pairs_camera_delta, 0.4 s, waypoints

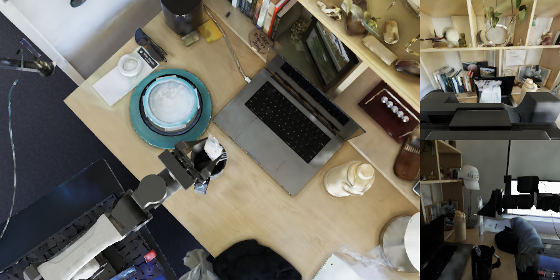R 4 21 1089, 76 -62 19, 64 76 -11, 48. Camera 1454, 0 -16 -99

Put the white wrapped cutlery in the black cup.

position x=-6 y=+28 z=+117 rotation rx=-0.7 ry=-2.0 rz=+0.5 grip=-42
